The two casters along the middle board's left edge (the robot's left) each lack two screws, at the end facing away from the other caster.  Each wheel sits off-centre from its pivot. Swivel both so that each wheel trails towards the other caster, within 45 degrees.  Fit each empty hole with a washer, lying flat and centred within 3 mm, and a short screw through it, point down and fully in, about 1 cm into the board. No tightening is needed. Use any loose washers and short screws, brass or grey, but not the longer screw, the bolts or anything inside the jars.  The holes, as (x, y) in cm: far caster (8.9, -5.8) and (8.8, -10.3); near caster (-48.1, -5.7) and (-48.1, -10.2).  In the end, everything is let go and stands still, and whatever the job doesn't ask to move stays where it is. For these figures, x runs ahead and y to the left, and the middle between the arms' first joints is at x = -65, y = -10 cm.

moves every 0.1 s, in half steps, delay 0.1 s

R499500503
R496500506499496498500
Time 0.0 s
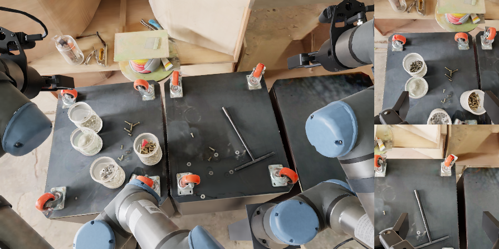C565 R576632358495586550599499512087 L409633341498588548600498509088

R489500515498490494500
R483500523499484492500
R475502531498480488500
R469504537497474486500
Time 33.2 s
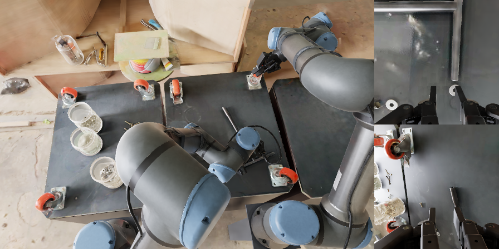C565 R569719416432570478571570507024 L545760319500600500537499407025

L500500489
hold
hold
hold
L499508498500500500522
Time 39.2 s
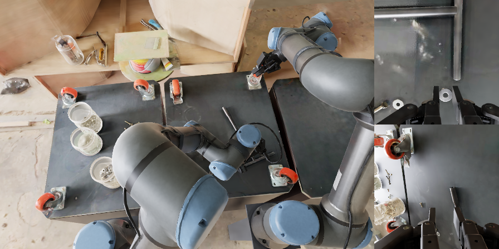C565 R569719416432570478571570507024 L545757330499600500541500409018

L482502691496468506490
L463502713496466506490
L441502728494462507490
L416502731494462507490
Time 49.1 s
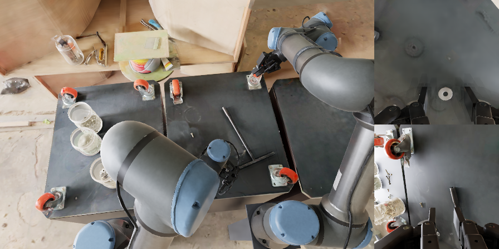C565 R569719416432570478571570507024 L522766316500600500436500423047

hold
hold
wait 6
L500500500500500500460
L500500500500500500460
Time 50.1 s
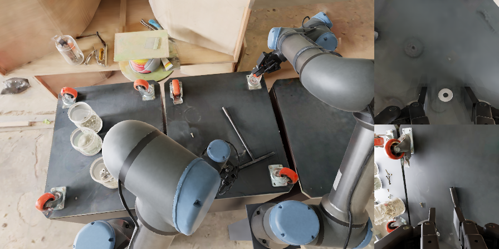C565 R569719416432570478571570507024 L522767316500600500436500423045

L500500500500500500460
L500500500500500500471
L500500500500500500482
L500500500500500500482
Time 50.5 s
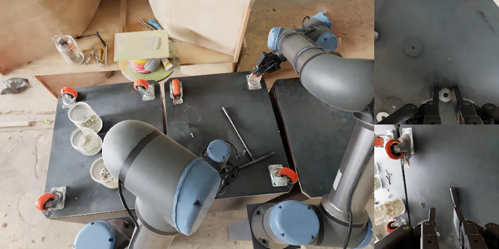C565 R569719416432570478571570507024 L522767316500600500436500423018

L500500500500500500482
hold
L500496500
L500490500
L500480500
L500472500
L500466500
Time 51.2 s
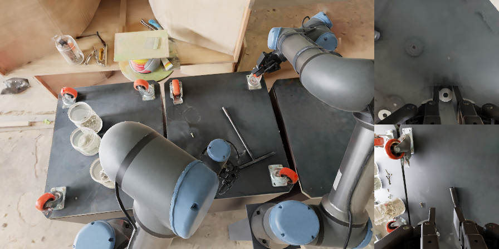C565 R569719416432570478571570507024 L522764316500600500436500423018

L500466500
L500478500
L500490500
hold
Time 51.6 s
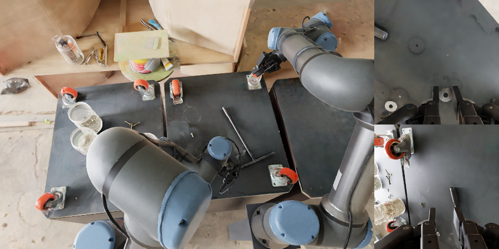C565 R569719416432570478571570507024 L522760316500600500436500423018

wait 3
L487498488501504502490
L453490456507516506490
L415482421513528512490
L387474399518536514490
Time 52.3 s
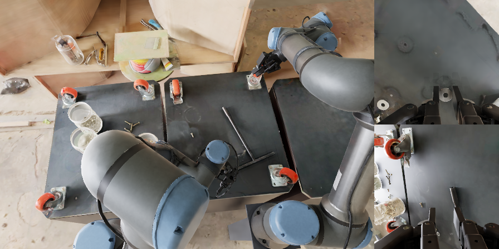C565 R569719416432570478571570507024 L514758309497600504430501428018

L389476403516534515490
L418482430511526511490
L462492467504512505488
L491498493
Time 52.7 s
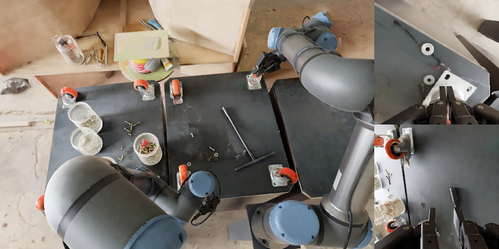C565 R569719416432570478571570507024 L499755295491599512419500441000

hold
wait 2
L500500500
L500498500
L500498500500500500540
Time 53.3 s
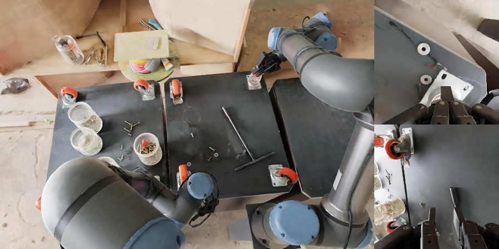C565 R569719416432570478571570507024 L499755295491599512419500441000

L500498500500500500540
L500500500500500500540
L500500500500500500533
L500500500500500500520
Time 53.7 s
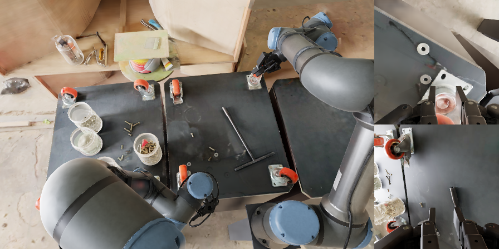C565 R569719416432570478571570507024 L499755295491599512419500441039

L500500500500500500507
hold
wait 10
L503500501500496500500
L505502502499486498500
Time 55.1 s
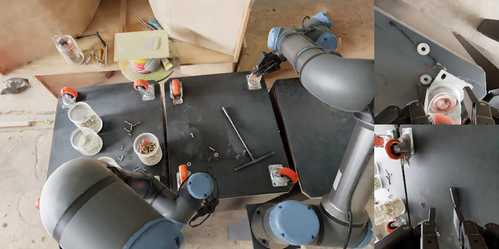C565 R569719416432570478571570507024 L499755295491599512419500441046

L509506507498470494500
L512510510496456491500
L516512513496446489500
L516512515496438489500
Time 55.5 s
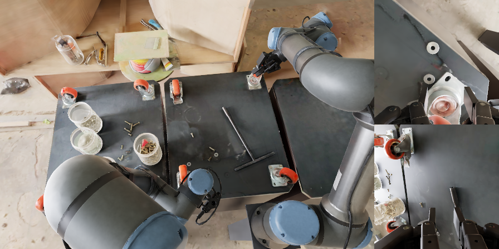C565 R569719416432570478571570507024 L501756297493599509436503423046

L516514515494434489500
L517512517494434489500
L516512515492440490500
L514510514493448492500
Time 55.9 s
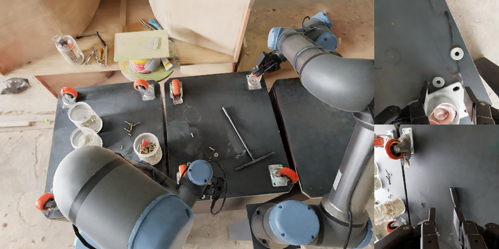C565 R569719416432570478571570507024 L503758299497600504468503405046

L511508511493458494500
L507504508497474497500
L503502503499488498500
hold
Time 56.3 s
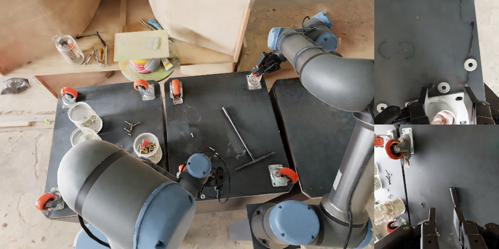C565 R569719416432570478571570507024 L505759301500600500492500400046

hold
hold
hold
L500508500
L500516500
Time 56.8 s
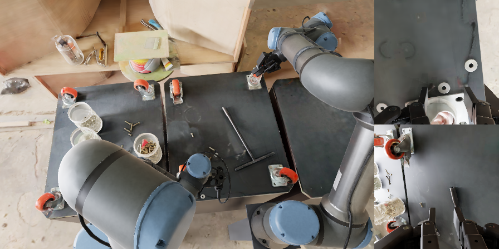C565 R569719416432570478571570507024 L505760301500600500492500400046

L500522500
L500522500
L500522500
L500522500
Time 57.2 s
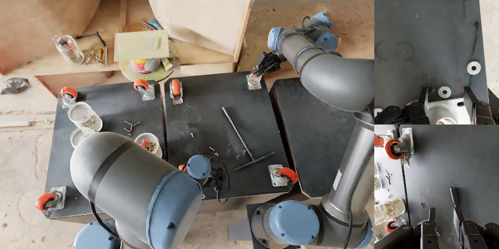C565 R569719416432570478571570507024 L505764301500600500492500400046

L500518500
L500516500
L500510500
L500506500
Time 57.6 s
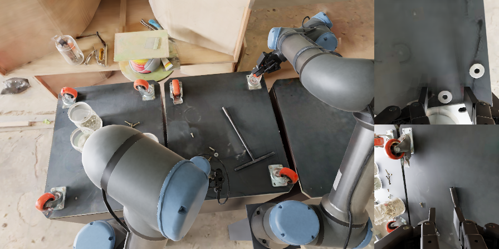C565 R569719416432570478571570507024 L505767301500600500492500400046

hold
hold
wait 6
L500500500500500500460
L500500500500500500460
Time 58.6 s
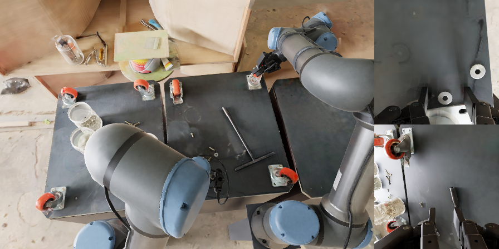C565 R569719416432570478571570507024 L505767301500600500492500400045

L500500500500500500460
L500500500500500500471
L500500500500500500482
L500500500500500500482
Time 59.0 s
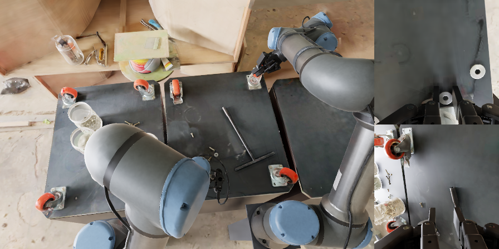C565 R569719416432570478571570507024 L505767301500600500492500400018

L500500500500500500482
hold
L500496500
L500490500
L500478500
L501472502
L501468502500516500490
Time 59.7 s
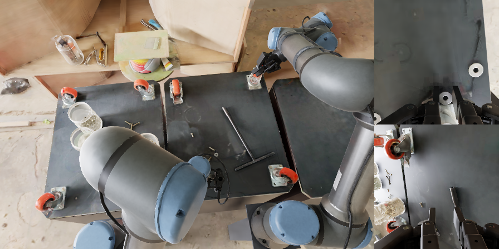C565 R569719416432570478571570507024 L505765301500600500492500400018

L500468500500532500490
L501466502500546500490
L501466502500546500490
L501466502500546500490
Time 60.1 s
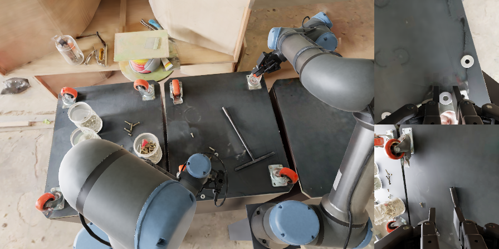C565 R569719416432570478571570507024 L505759301500600500473500404018

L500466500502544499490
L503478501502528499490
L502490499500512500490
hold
